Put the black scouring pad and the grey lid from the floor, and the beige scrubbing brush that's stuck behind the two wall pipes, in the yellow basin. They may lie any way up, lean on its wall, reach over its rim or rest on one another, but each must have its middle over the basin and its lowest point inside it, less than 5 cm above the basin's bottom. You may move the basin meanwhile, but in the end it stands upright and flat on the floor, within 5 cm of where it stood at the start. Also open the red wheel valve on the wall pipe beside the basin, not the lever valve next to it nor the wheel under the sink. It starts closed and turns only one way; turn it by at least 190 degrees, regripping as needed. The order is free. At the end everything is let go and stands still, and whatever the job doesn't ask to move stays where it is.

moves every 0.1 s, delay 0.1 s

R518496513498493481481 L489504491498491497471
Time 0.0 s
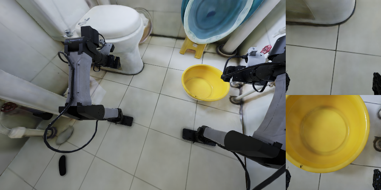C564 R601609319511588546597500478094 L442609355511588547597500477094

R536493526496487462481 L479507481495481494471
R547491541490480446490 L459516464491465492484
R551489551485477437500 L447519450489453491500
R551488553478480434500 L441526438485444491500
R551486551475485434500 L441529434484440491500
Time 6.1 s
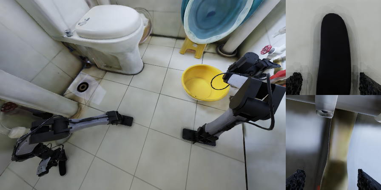C564 R668619334599498485501402520061 L342681213525582449410501457066

R511496508504498498500 L497501499
R506496510504497499500 L497500499
R504494510504497498500 L497500499
R504493510504497498500
R503493510504496498500
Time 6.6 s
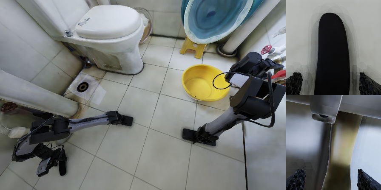C564 R671620333599498483501402520061 L341682212525582449409502458066

R503493510504497498500
R503493508504497498500
R502496506503497499500
R501498504503498499500
hold
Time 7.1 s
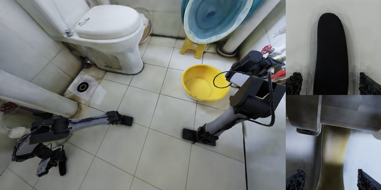C564 R672618335599497486500402517061 L341681212525582449409501458066

hold
hold
hold
hold
R500500499500500500460 L500500501500500500460
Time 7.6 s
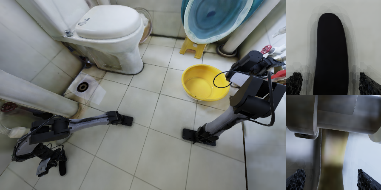C564 R672618336599497486499401516061 L341681212525582449409501458066

R500500499500500500460 L500500501500500500460
R500500499499500500479 L500500501500500500466
R502501497499501501495 L501500501500500500481
R502501497499501501495 L500500501500500500482
R502501497 L500500501500500500482
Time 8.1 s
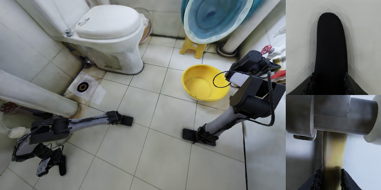C564 R672618336599497487499401515025 L341681212525582449409501458031

R499498491500500500506 L500493501500500502490
R496496485501499499500 L500485500499500503490
R495498480500500500500 L500480500498500504490
R494499476498502501500 L501474500498500505490
R495497477499504501500 L501472501498500505490
R496497478499505501500 L501470501498500506490
R497496479499506501500 L500473500498500505490
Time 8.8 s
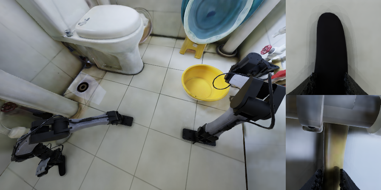C564 R671619336600497492498401515023 L341680212524582449409500458031

R497496479499506501500 L501478501498500504490
R497496480499506501500 L501482501499500503490
R497496480499506501500 L501482501499500503490
R498496482500506500500 L501482501499500503490
R499496485500506500500 L501482501499500503490
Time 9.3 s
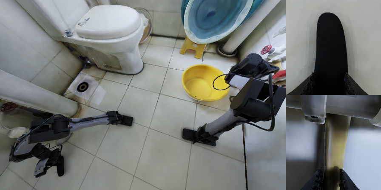C564 R670619334600497492498401516022 L341678212523582448409498458031

R500496489501505500500 L501484501499500503490
R501496491501504500500 L502489501
R501496492501504500500 L502496501
R501497493501504499500 L502502501
R501497493501503499500 L501504501
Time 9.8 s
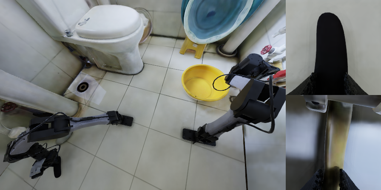C564 R670619332600498490499402517022 L341673212520582447409494458031

R501497493502503499500 L501504501
R501497493502503499500 L500503500
R501497494502503499500 L500503500
R502497494502503499500 L500503500
R501497494502503499500 L500503500
R502497494502503499500 L500503500
R502497494502503499500 L500503500
R502497494502503499500 L500503500
R502497495502503499500 L501503500
R501496495502503499500 L500503500
R501497495502503499500 L500503500
R502497495502503499534 L501503500
R502497495502503499534 L500502500
R500496501501500499518 L500502500
R493496515501494499500 L500502500
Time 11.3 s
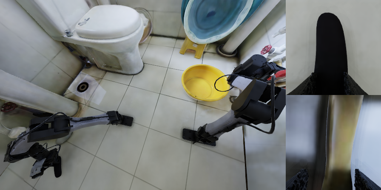C564 R672619326598498481501402517055 L341673212520582447409495458031

R493496516501493499500 L500502500
R494496515501494499500 L500502500
R486497514501493499500 L500502500
R479498511500494500500 L500502500
R466498512499494501520
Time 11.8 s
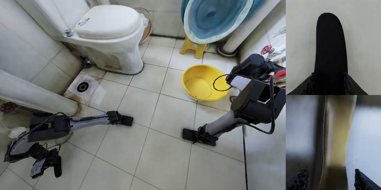C564 R669618329599498484500401516055 L341673212520582447409495458031

R457500512498494502520
R452500519495496504511
R451501523491499506500
R455497530485502507500
R460490535480504506500
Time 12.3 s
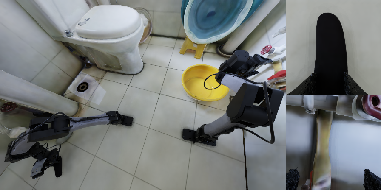C564 R650614339600499495500401517074 L341674212520582447409495458031

R473486539472505506500
R485495543461504507500
R508511544452503509500
R525521543447501510500
R536528525457504509500
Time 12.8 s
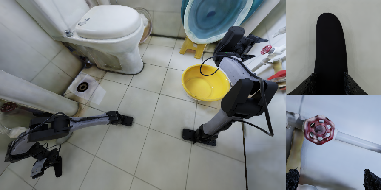C564 R641598355600502494504406534074 L341674212520582447409495458031

R542531508468508507500
R541533498477508506500
R537530499484508505500
R528528502487505504500
R522527504489504504500
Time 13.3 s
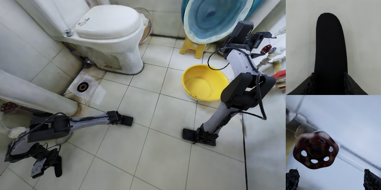C564 R654599356599504484512416553074 L341674212520582447409495458031

R515527505489502504500
R512526507490501504500
R509526507490501503500
R509526507491501503500
R509526507491501503500
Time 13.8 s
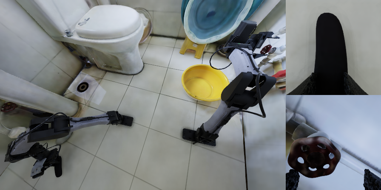C564 R656599356598504482513417553074 L341674212520582447409495458031

R509526507491501503500
R508523506492501503500
R505514503494500502500
R502504501497500501500
R500497500
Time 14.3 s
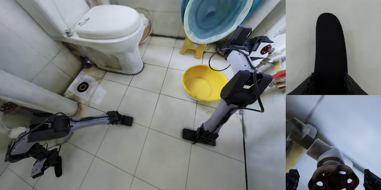C564 R659606358598505481516421559074 L341674212520582447409495458031

R500497500
R500498500
hold
hold
R500499500500499501460
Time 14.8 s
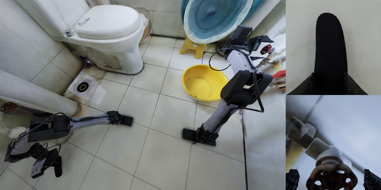C564 R659606358598505481516421560075 L341674212520582447409495458031

R500499500500499500460
R500499500501499500474
R500500500500500500480
R500500500500500500480
R500500500500500500480
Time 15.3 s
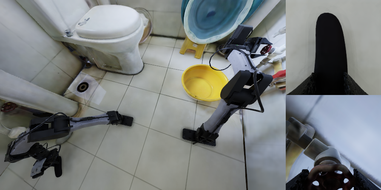C564 R659605358598506482516422560051 L341674212520582447409495458031

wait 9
R500500500513501498490
R500500500526501495490
R500500500548503491490
R500500500565504487490
R500500500578505485490
R500500500584505484490
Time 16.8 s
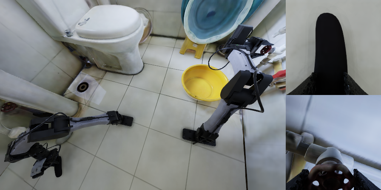C564 R659605358598506482511404526051 L341674212520582447409495458031

R500500500588505483490
R500500500590506483490
R500500500591506482490
R500500500592506482490
R500500500593505482490
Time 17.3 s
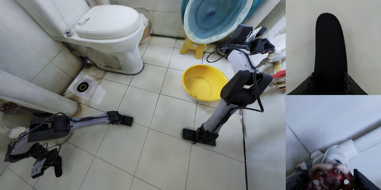C564 R659606358598506481492423436051 L341674212520582447409495458031

R500500500594505482490
R500500500595505482490
R499500500595505482490
R499500500595504482490
R499500500595504481490
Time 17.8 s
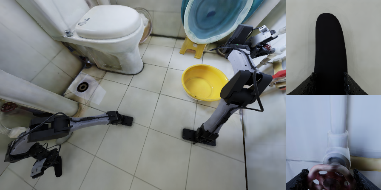C564 R659605359598506480479515403051 L341674212520582447409495458031

R499500500595504481490
R499500500594504482490
R499501500582503484490
R499501500571503486490
R499501500549501491490
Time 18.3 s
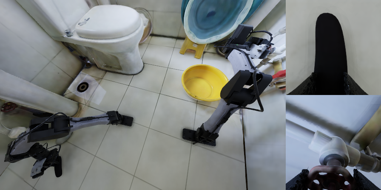C564 R659605359598506480487592464051 L341674212520582447409495458031

R499501500531500494490
R499501500517500497490
R499501500511499498490
R499501500508499499490
R499501500506499499490
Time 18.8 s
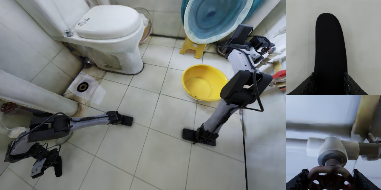C564 R659605358598506480493600494051 L341674212520582447409495458031

R499500500504499500490
hold
hold
hold
hold
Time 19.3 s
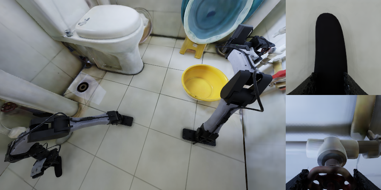C564 R659605358598506480494600500051 L341674212520582447409495458031

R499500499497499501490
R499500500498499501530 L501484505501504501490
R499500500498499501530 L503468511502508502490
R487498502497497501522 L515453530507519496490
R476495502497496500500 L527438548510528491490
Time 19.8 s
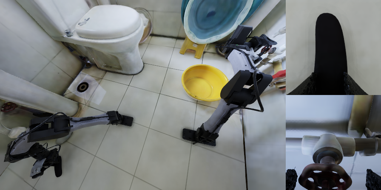C564 R659607359598507483492600498079 L342672213519583448408497461031

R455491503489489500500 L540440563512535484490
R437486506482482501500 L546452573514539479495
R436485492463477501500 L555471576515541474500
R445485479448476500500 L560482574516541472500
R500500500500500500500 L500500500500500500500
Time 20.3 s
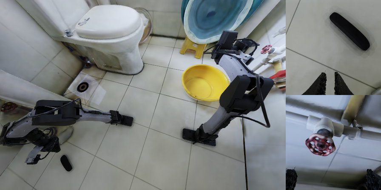C564 R640609358599510502491594467080 L357653235516587453402520502013

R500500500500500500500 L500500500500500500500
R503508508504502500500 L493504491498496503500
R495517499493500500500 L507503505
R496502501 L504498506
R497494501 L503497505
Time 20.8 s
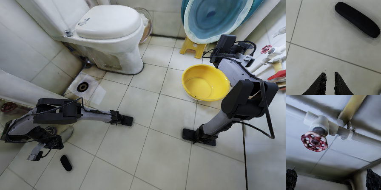C564 R638610356599513506491591459080 L358654237518587454403524506013

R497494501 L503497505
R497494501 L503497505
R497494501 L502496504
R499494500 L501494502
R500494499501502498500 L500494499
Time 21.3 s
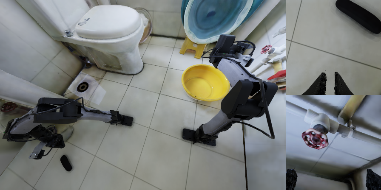C564 R637610357599513507491591458080 L359654238519587455403525508013

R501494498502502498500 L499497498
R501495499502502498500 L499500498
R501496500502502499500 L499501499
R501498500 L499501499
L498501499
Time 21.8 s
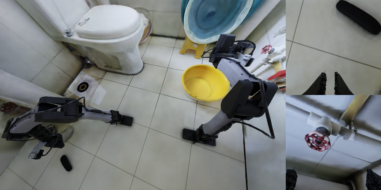C564 R637609356599511505492591459080 L359653238518587454403524508013

R500502501
R500503501
R500503501
R500503501
R500504501
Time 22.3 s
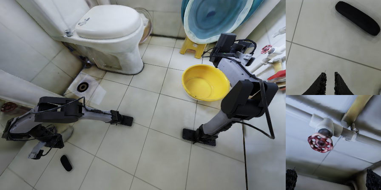C564 R637608356599511505492591460080 L359653238517587453403523508013

R500504501
R500504501
R500504501
R500504501 L493508494501489505540
R500504501 L486515487502478509540
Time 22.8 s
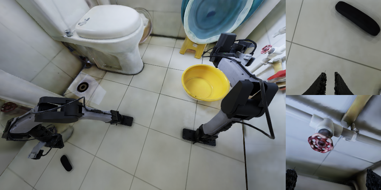C564 R637608356599511505492592461080 L359653238517587453403523507022

R500504501 L474526473502464516534
R500503501 L467534461502454520514
L469535459502453521507
L470532463501457521500
L476525473501465519500
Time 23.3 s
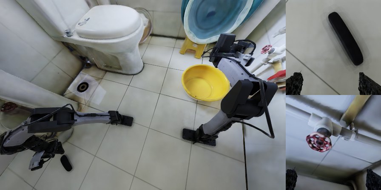C564 R637609356599511505492591460080 L349662225520589459407505464064

L479521479501471516500
L488516484501479511500
L493513487501485506500
L498511492503491503500
L499509495503495502500
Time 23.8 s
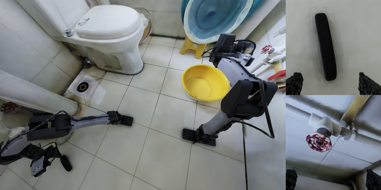C564 R637609356599511505492591460080 L343667218518590461421489439064

L501508498504497500500
L501508499504498500500
L501508499504498500500
L501508499504498500500
L501508499504499499500
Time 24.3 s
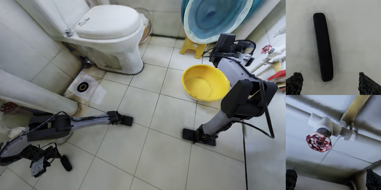C564 R637609356599511505492591460080 L343667217518590461423488437064

L502506500503499499500
L502503502
L502500503
L502499502
L502499501
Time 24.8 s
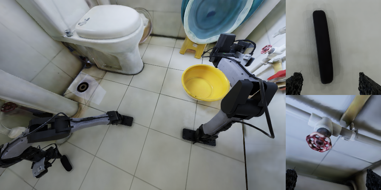C564 R637609356599511505492591460080 L343669217518591464424490436064

hold
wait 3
L503509499502499498500
L507518499503497497500
L509526497504497495500
L510529495504496494500
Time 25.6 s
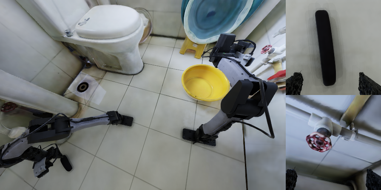C564 R637609356599511505492591460080 L344671217521591465424493435064

L509527494503497494500
L507523495502498495500
L504514496501499497500
L502508496
L501504496
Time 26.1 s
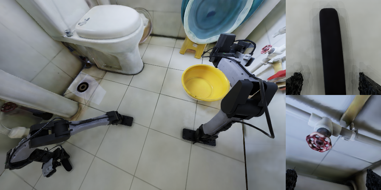C564 R637609356599511505492591460080 L347681215529591470426501433064

L500503497
L500503497
L500503497
L500503497500499500460
L500503497500499500460
L500502498500500500461
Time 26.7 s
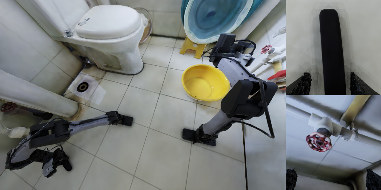C564 R637609357599511505492591460080 L347681215529591470426502433036

L499500499500500500482
L498499499500500501492
L498499499500500501495
L499499500500500500495
L499499500500500500495
L499492500499500502490
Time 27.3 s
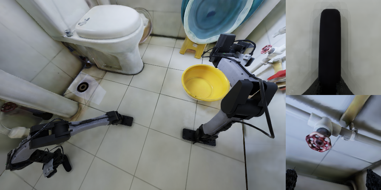C564 R637609356599511505492591459080 L347682215529591470426501432013

L500485500499500503490
L501480501498500503490
L501474500497500505490
L501472500497500505490
L500470501497500505490
L500474500497500505490
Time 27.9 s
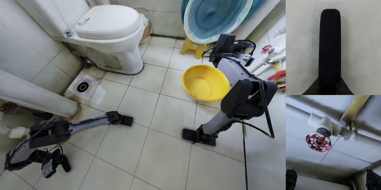C564 R637609356599511505492591459080 L347680214528591470426500432013

L501479501498500504490
L501481501498500503490
L501482501498500503490
L502482501498500503490
L502482501498500503490
L501483501498500503490
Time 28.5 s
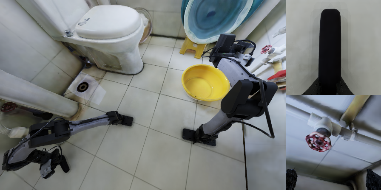C564 R637609356599511505492591459080 L347678214527591469426498432013

L500488500
L500497500
L501503501
L501505501
L500504500
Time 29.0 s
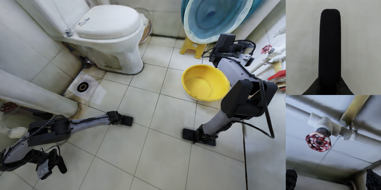C564 R637609357599511505492591459080 L347673215524591467426495432013

L499503500
L499502499
L499502499
L499502499
L499502499
L499502499
L499502500
L499502500
L499502500
hold
R498498492485495499480 L500484505501507501490
R495496484470491497480 L501466511502513503490
R490493466451487495490 L514451531507529499490
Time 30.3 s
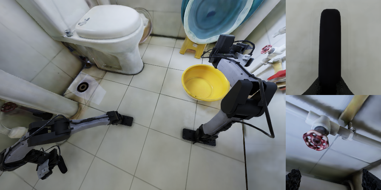C564 R637612356599512506492587451066 L348673215524591468426496433013

R487477452443485492500 L525437549510543495490
R485468443438483488500 L536441564513553488490
R486470442435481485500 L543455571514557482490
R489478445432479482500 L552474575515558476490
R491482449430477479500 L557484576515558472490
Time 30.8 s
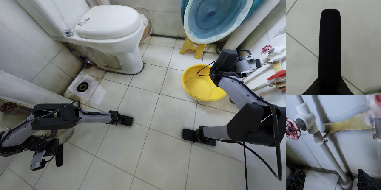C564 R632614335598513516512528405061 L359655233516592466403509477013

R501481454430476473500 L555485579515561474490
R509479455431475467500 L551482582515563477490
R517479458431478461500 L550481584514568479490
R519479462430478456500 L550482583513571481490
R519478467432482454500 L552485578512573482490
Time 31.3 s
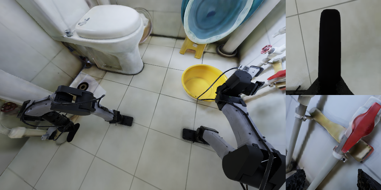C564 R634616315595509531530444423061 L376649265513592464422532554013

R517477470435485453500 L554487573511574484490
R512476477446488458500 L556489565510575486490
R506474484457490463500 L557490559509575487490
R500472493472491471500 L559491551508575488490
R499472494482494477500 L560492545507575490490
